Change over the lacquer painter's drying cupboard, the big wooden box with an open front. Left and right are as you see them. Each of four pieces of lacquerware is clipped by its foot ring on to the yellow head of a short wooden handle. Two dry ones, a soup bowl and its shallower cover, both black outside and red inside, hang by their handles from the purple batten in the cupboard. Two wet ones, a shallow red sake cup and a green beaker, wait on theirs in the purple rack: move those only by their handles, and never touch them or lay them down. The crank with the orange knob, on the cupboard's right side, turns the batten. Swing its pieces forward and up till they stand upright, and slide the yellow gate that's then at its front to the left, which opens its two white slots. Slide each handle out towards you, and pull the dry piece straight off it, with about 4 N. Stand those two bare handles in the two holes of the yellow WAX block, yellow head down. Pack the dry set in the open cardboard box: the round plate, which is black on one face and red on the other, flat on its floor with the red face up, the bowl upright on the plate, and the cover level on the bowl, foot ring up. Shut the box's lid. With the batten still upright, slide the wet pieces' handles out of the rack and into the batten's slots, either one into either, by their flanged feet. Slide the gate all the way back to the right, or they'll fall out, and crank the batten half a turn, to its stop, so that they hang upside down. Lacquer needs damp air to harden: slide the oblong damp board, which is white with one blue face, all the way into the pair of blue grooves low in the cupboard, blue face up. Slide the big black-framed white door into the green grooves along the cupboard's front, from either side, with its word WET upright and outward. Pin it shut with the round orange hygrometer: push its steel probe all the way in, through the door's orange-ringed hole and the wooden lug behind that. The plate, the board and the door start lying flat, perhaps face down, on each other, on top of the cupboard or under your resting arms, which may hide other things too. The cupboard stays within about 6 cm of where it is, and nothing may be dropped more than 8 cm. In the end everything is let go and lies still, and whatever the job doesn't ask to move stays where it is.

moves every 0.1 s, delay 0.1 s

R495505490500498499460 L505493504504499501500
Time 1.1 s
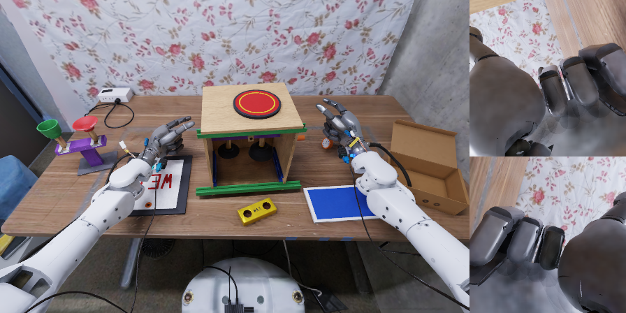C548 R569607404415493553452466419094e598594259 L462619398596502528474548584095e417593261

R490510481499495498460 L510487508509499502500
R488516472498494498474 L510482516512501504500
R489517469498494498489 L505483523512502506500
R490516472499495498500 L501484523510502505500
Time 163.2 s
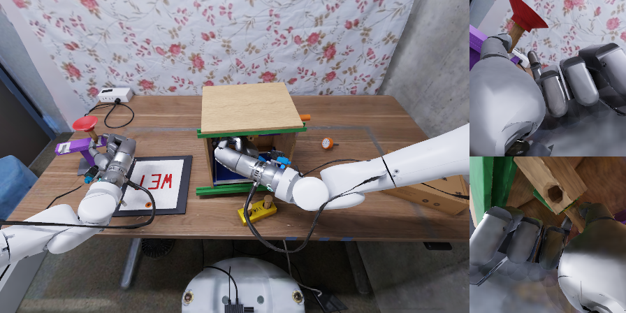C548 R494600370486460590599500516013e603550305 L391615378425457550556501583031e387563254

R501505506 L482496515
R499505504 L486498510501499500488
R499504503 L490499507501499500488
R499502504 L496499504500500499476
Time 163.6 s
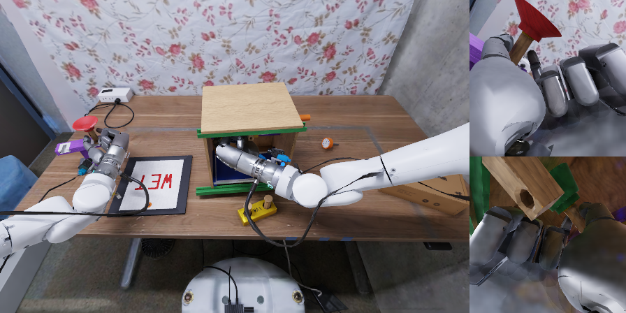C548 R494601372486461591599501515013e603551305 L385615383425456549554501584024e388564256

R499501506 L498498502500500499481
R500501504 L500498501501500500488
L500498501501500500488e502505497
L501500499500500500488
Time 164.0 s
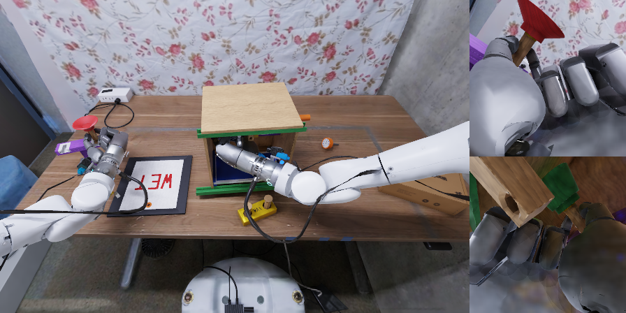C548 R494601374486461591599501515013e602551305 L384614384425456549555500584015e388564256

L502502497
L505501493
L505500490
L504501491
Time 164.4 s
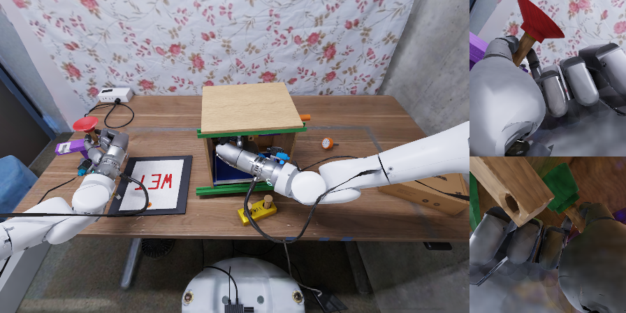C548 R494601374486461591599501516013e602551305 L385615382425456549554500584015e388565255

L503500493
L503500493
L503500492
L503500492
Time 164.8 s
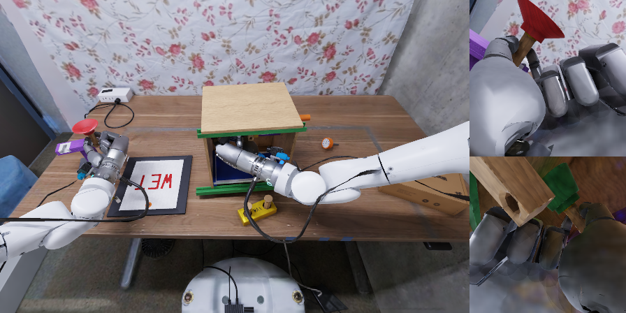C548 R494601374486461591599501516013e602551305 L386615379425456549555501584015e388564253

L503500492e500502493
L502500495e501504494
L501501498
hold
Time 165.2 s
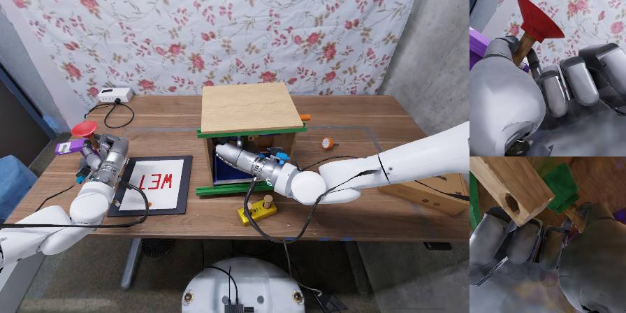C548 R494601374486461591599501516013e602551305 L386615377425456549555501584015e387564251

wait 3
R500500501
R500500503
R499500505
R500500507
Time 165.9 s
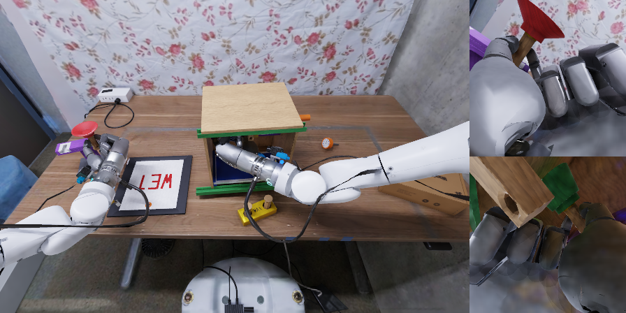C548 R494601374486461591599501516013e602551305 L387615377425456549555500584015e387564251

R500500509
R500500510
R500500508
R500500507
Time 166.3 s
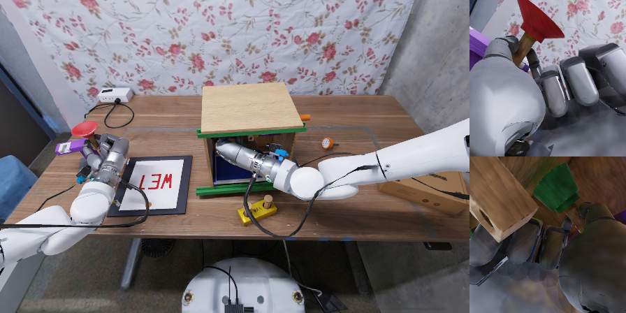C548 R493601377486461591599501516013e601551306 L387615377425456549555500584014e387564251

R500500508
R500500507
R500500506
R500500505
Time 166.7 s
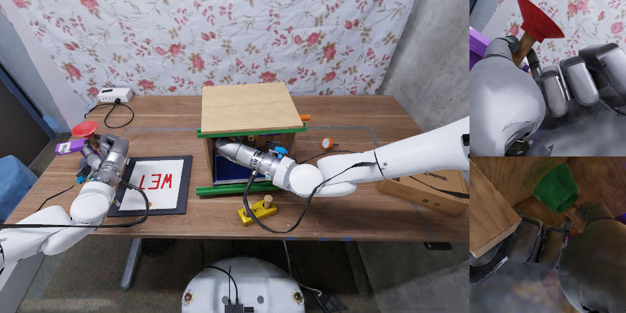C548 R493601379486461591599501516013e600551306 L387615377425456549555500584014e387564251

R500500503
R501500502
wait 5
R500500501501500499527
R500500501501500499527
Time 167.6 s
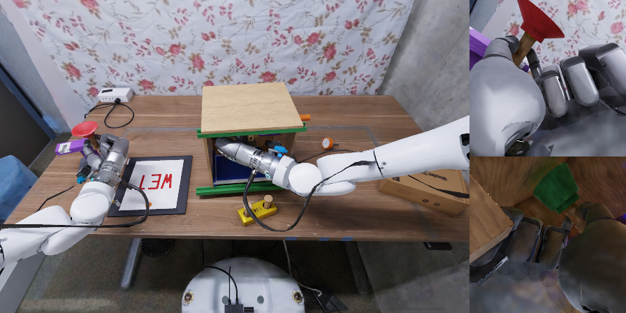C548 R493601380486461591599501516015e600551306 L387615377425456549555500584014e387564251

R501500501500500500518
hold
hold
hold
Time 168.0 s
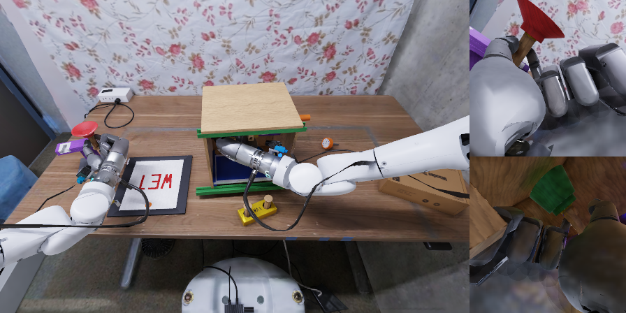C548 R494602380486461591599501516034e600551306 L387615377425456549555500584014e387564251

R500499497
R501499495
R501499489
R501498485
R501498484
R501498486
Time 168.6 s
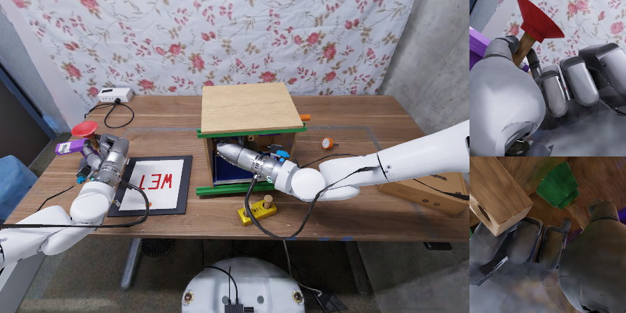C548 R494602376486461591599500516034e602551305 L387615377425456549555500584014e387564251

R501498489
R501498491
R501498492
R501498492
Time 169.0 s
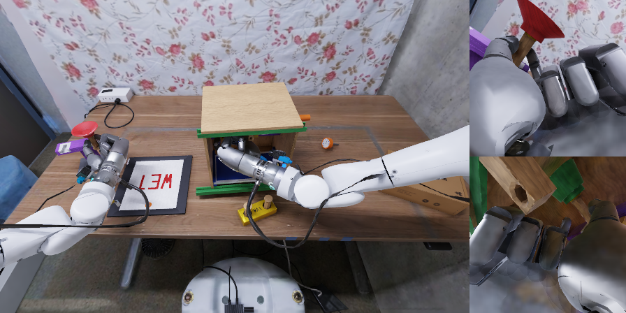C548 R495602371486461591599500516034e603551304 L387615377425456549555500584014e387564251

R500498492
R500498493
R500498496
R500498499
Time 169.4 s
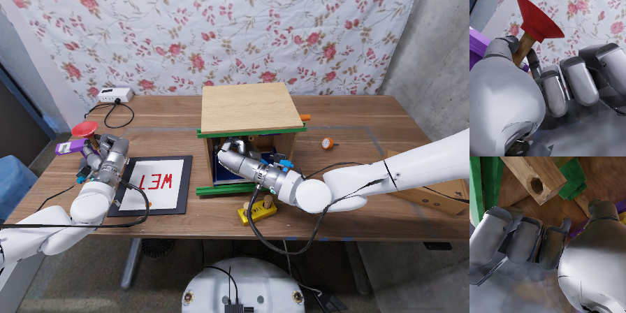C548 R495602369485461591599500516034e604551304 L387615377425456549555500584014e387564251

hold
hold
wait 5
R502502485 L502499494
R503505470 L504497487
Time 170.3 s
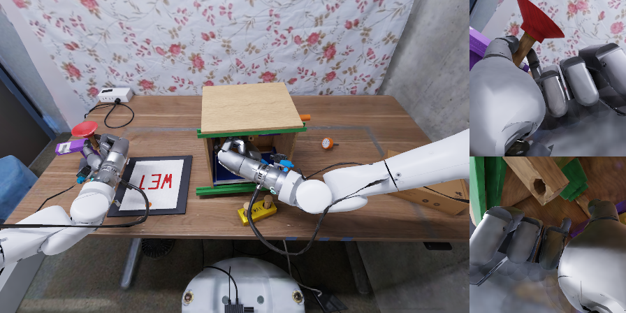C548 R496602368486460591599501516034e605551303 L387615376425456549555500584014e387564251

R501508470 L503497487
R501508470 L504496484
R503505467 L505495480
R503506461 L507495477e495491488
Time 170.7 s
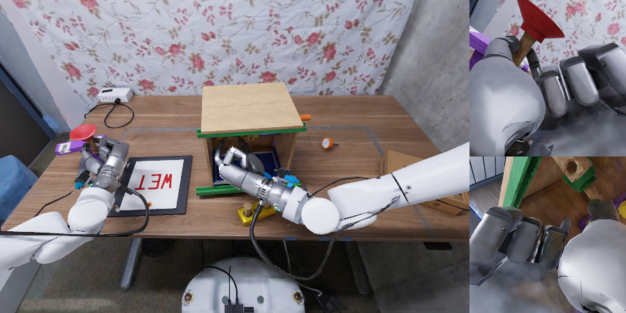C548 R497603357486459590599500516034e607552301 L389613371425456549555500584014e386561248

R502505475 L505497485e498497490
R501504487496500504500 L509497481500503500490
R503502493495500509500e495504503 L514496474501506500490
R502503493495499509500e494503504 L515498475500507500490
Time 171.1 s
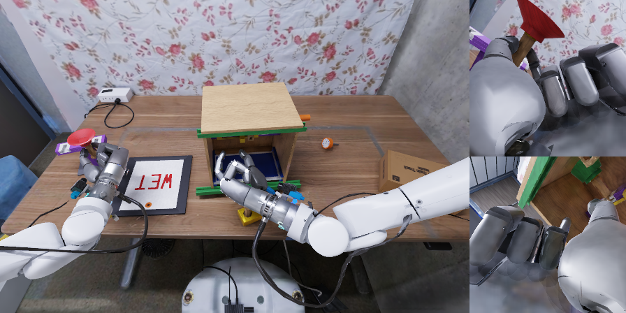C548 R498603348488462592599505516034e609554299 L393611363426456551557500582014e384557245

R503505493495498508500 L518503477499507500490
R506503493495499510500 L524503477499507500490
R507504492494499511500 L528505476499507499490
R508504493493499511500 L530506480500507499490e501504487
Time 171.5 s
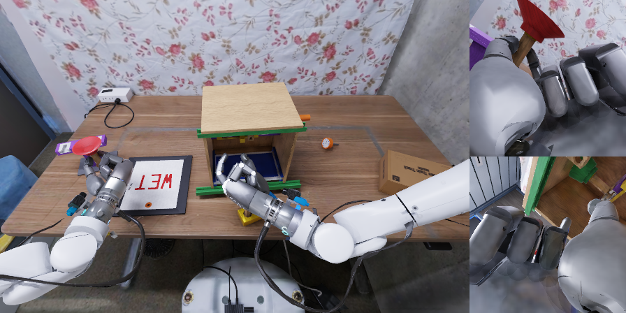C548 R499603345491467594596520517034e608556298 L402611354432456559565500576014e383552242

R510503494493499511500 L532507483500507500490e503510485
R510504494494499511500 L531508484499506500490
R511504494494499511500 L532507486499506499490
R512504494493499511500 L534507488500506499490
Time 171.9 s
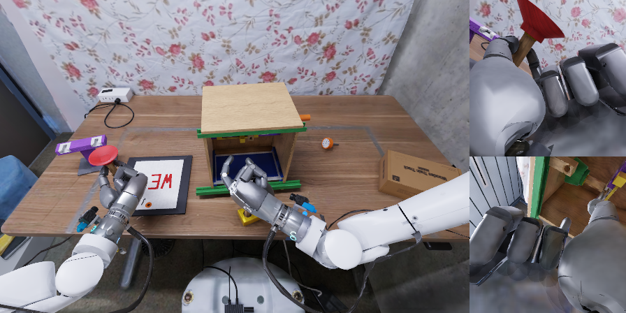C548 R503604343494474596591537516034e608560295 L415613348438456565573500569014e383555238

R513504495493499510500 L534508489500506500490
R514504495494499510500 L534509490499505500490
R515503495494498511500 L535507492499505499490e508517489
R515504495493499511500e507512482 L536506492500506499490e508518490
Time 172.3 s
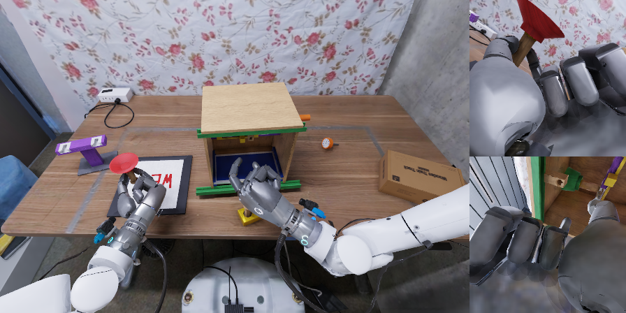C548 R508604341495482598584552514034e609563292 L429616344444456570578500562014e386561235

R515503496493499510500e509512480 L534506493500505499490
R516503496493499511500 L534507493499505500490
R516502497493499511500 L536504494500505499490
R516503498493498510500 L537504495500505499490
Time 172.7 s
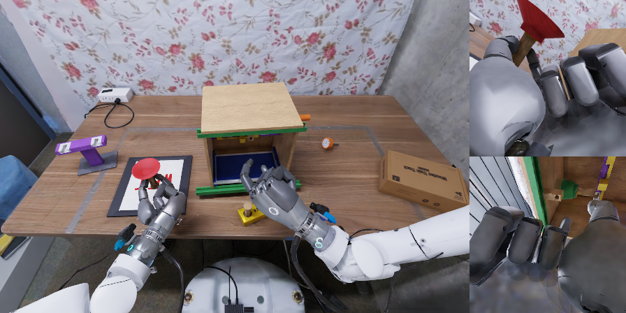C548 R514605339495491600574566509034e612567286 L443619341450456574583500556014e388566235

R516503497493498510500e505507486 L538503496500506500490
R516503497493498510500e515514462 L538503496500507500490
R517502497493499511500 L539503496500507501490
R518499497493498512500e517512452 L541502496500507501490
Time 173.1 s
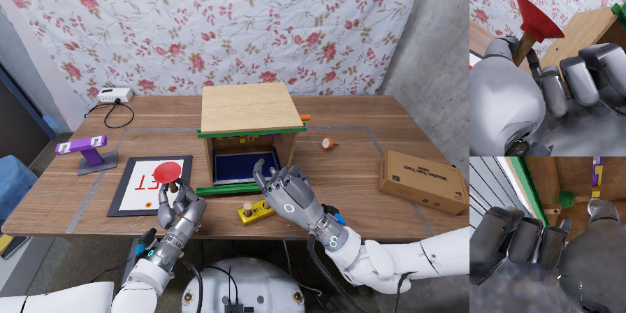C548 R521606339493501600565576504034e615569279 L457620339454457578586500550014e389568251

R519498497493498513500e513506462 L540501497500507500490
R519498498492498513500e510501475 L537500497500506500490
R516498498493498512500 L537500497500506500490
R513497499494498511500 L537499497501506500490
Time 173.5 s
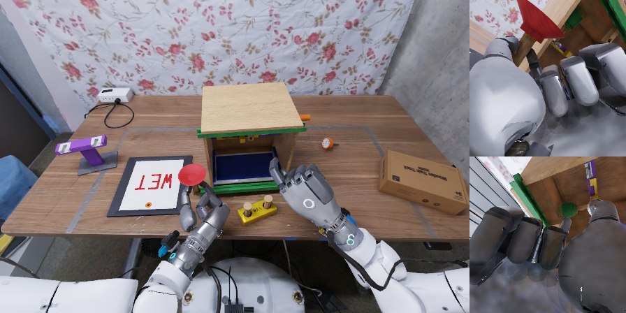C548 R529606340491510599551586496034e620571266 L473621338462457582591500542014e394571262

R513497500493498510500 L537498497501506500490
R513496501493498510500e510493482 L536497498500506500490
R513496503493498511500e510494479 L536496497500506500490
R514496505493498511500 L536494497500506499490
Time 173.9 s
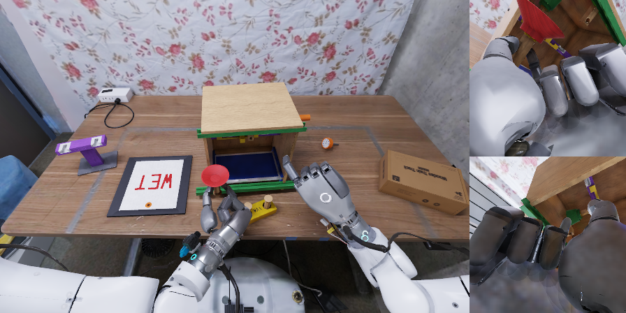C548 R535606341486520597539591487034e623568262 L488620336469456585594500534014e399575268

R514495506494498510500 L536492498500506499490e516504523
R513495506494498510500 L536491499500506500490e517501528
R512496507493498510500e505498475 L537488499501508500490
R513496508493499510500 L536487499501509500490
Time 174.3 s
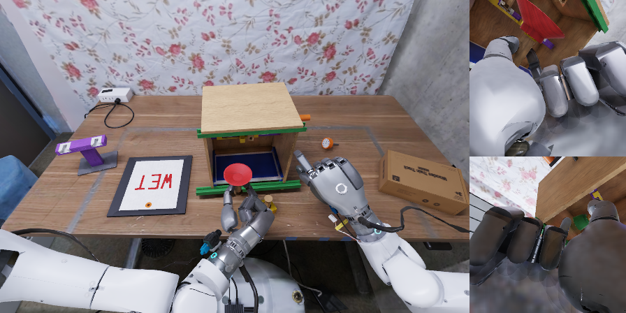C548 R540605344480527594526594478034e626565257 L503617336477457587597500526014e405577275

R515496509493500510500 L534487499500508500490
R515495511493500510500 L532484501500509500490e513489530
R515495512493499510500 L532480503500511499490e512481535
R513496511493499510500e499502483 L530478505501511500490
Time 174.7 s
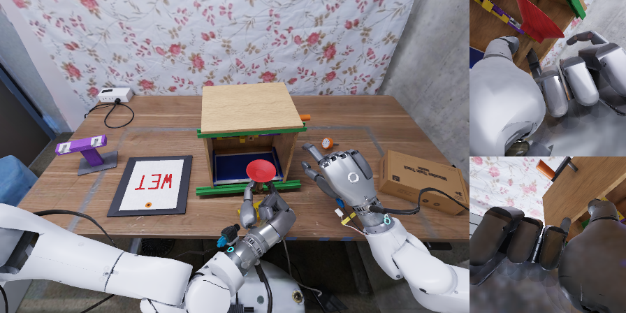C548 R545604347474535590512594467034e627565247 L516612335488457590599500513014e409576283

R515496515492500512500 L521483510501511500490
R517496518490500513500 L512487514501512500490
R513494519490499513500 L500493527501506500490e496473520
R510494517491498512500 L494497537e502478520
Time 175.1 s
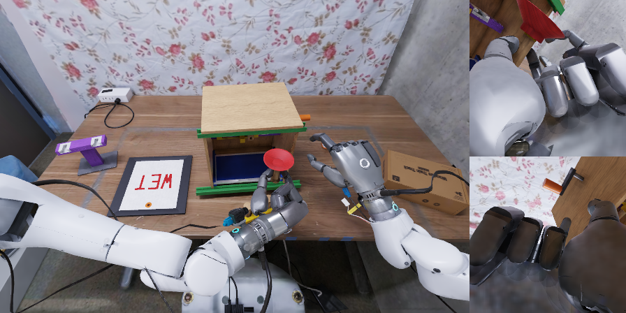C548 R551603354466542584496589454034e628565244 L525606339502458591600499497014e409568290

R507495514493499508500e498503493 L496498532
R507496515493499508500e497507491 L496499531
R510496516491500511500 L496499535
R509496515493501509500 L496497533
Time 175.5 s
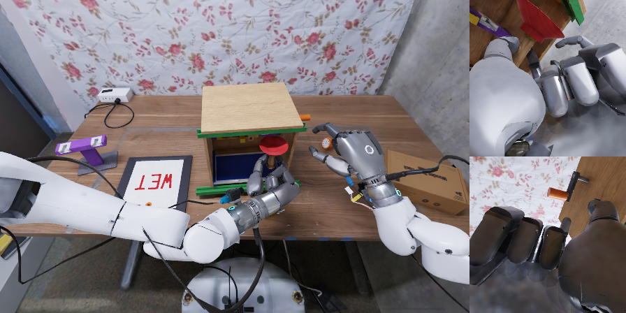C548 R553602360457547577485581443034e627565243 L523607351503457590600499497014e410563296

R505495516492500510500e495509495 L496495533e503488510
R505495520490499512500e493513494 L496495533e504488511
R507495514494500508500 L496495525
R507495515493501508500 L497493519
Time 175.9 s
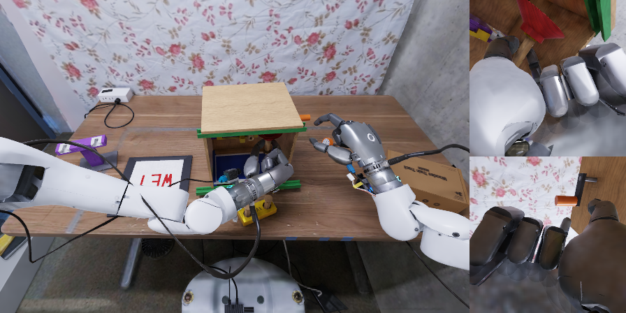C548 R555601366450550571475570433034e626568242 L522606362502457590600499497014e411559299

R504498517489501511500 L499490518
R502495513494500508500e495509499 L498490515
R501495512495500508500e494510499 L497492513
R504498513492501509500 L497496511
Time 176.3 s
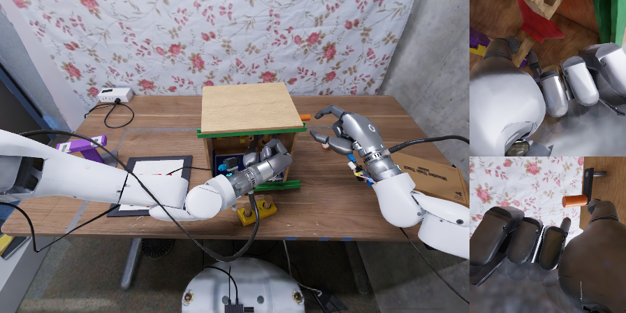C548 R556599372444551565466558426034e625569243 L521603369503457590600499497014e411557300

R503497513492501508500 L497495512
R501496510494501508500 L498496507
R500497508494501508500 L498498504
R500498508494500507500 L498499502
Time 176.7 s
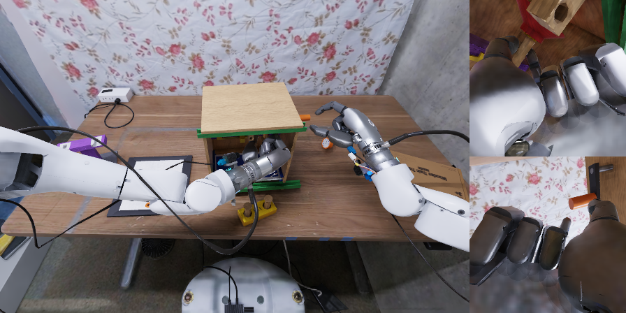C548 R557599376439551561460546421034e624571244 L521601372502457590600500497014e411556301

R500497507495500506500 L498500502
R501497507494501507500 L498500502
R501498507493501508500 L499500502
R500498504496501504500 L499499501
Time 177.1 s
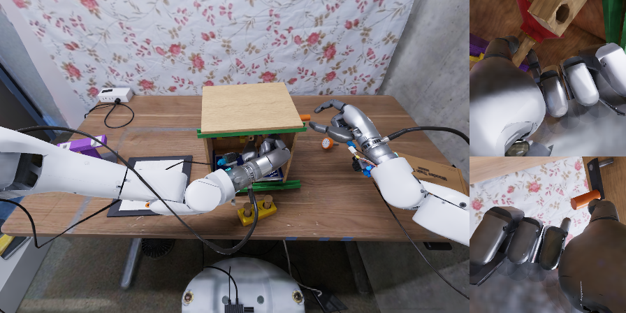C548 R557598379434550555455532417034e624571245 L521601372502457590600500497014e411556301

R501499502
hold
L499500502
L498500502
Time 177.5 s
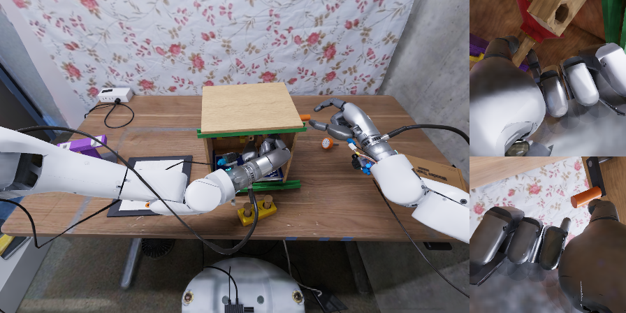C548 R557598380433550555454530416034e624572245 L521601372502457590600500497014e411556301

L498500501
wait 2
L500497501500501501490
L500495501500503502490
L499496504
L498499507
L498502507
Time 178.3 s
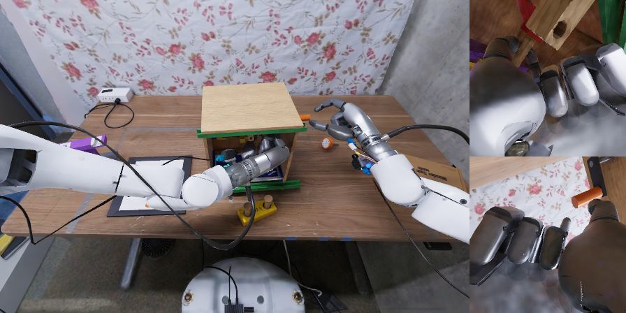C548 R557598380433550555454530416034e624572245 L521600373506457590600501494014e410554301

L499504507
L500504505
L500504504
L500502505
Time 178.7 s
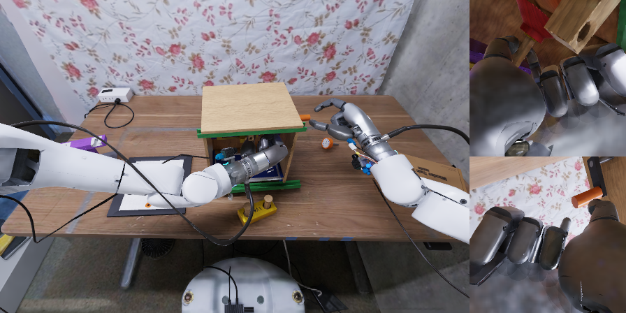C548 R557598380433550555454530416034e624572245 L520601375505456590600501495014e410554301

L499501507
L499501505
L499502502
hold
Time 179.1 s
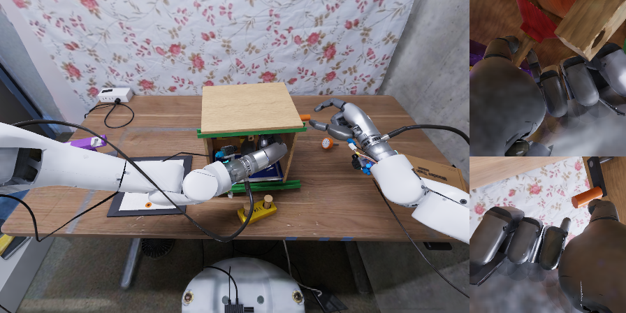C548 R557598380433550555454530416034e624572245 L520601377505456590600501494014e411555301

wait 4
L499501502
L499500504
L499500505
L499501507
L498501508
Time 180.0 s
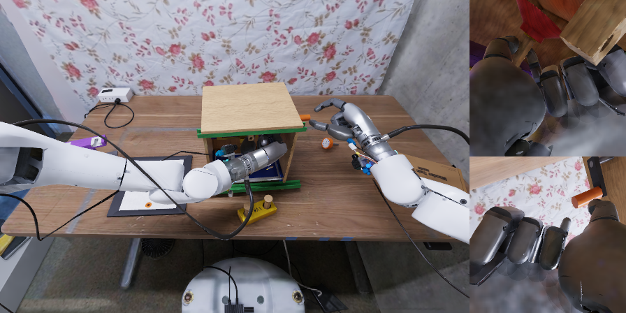C548 R557598380433550555454530416034e624572245 L520601377506457590600501494014e411555302

L498501509
L498500507
L498501507
L498501508
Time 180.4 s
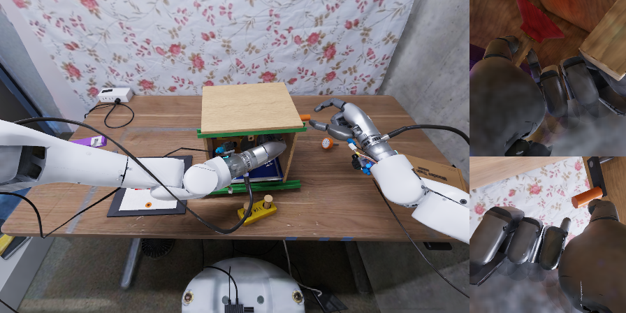C548 R557598380433550555454530416034e624572245 L520601380506456590600501494014e412554302

L498501507
L498500505
L499500504
L498501504
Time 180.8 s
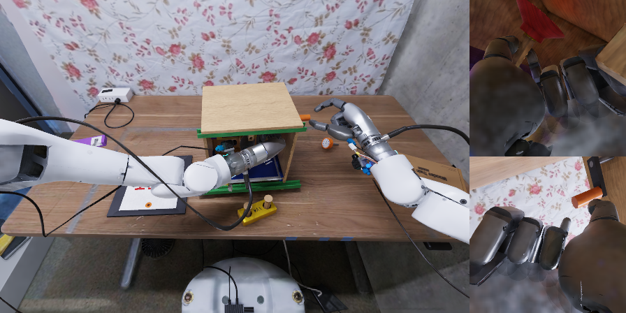C548 R557598380433550555454530416035e624572245 L520601382506457590600501494014e412555303

L498501504
L498501503
L498501503
L498501503
L498501503
L498501503
L498501503
L498501503
L498501503
L498501503
L498501503
L498501503
L498501503500499501526
L498501503500499501526
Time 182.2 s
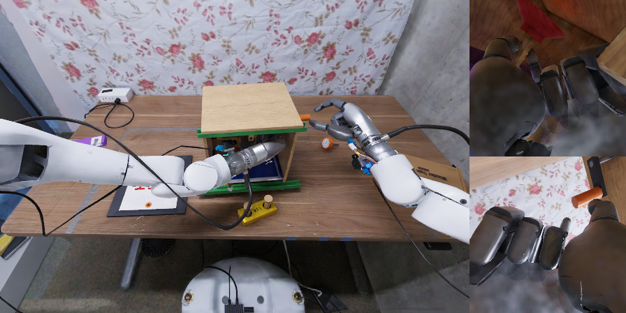C548 R557598380433550555454530416035e624572245 L520601382506457590600501494015e412554303

L498501503500499501518
L499501502
L499502502
L499502501
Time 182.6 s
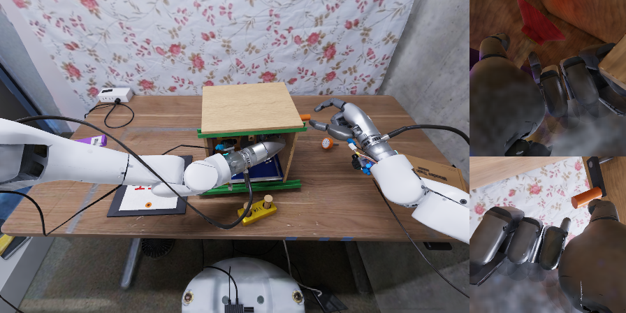C548 R557598380433550555454530416035e624572245 L520601382505456590600501494034e412554303

L498502499
L498502497
L498502490
L498501485
L499500483
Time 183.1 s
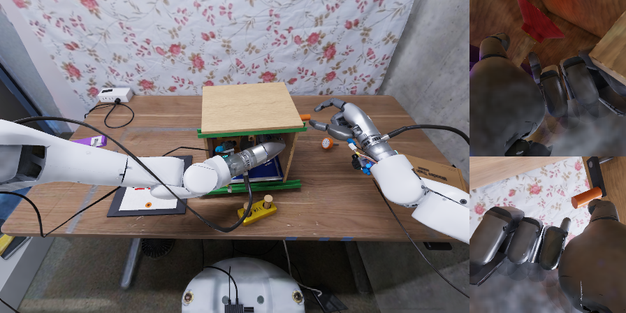C548 R557598380433550555454530416035e624572245 L520601380505457590600502495034e412554302

L499500486
L499501489
L499501490
L499500491
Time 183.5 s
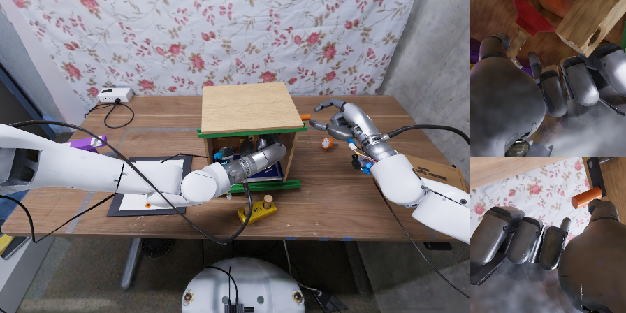C548 R557598380433550555454530416035e624572245 L519602375505457590600502495034e410554301

L499500492
L499500492
L499500492
L500500495
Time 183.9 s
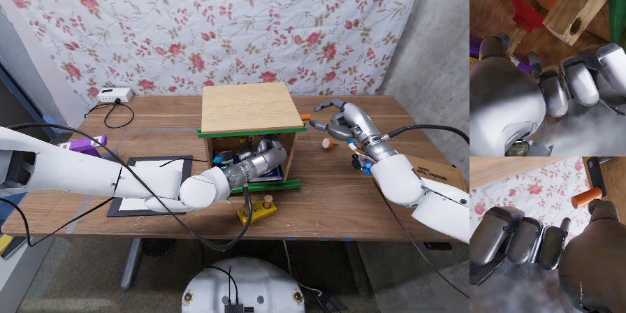C548 R557598380433550555454530416035e624572245 L519602372505457590600502495034e409554300

L500500498
hold
hold
L495503492500496499500
L490508485499493499500
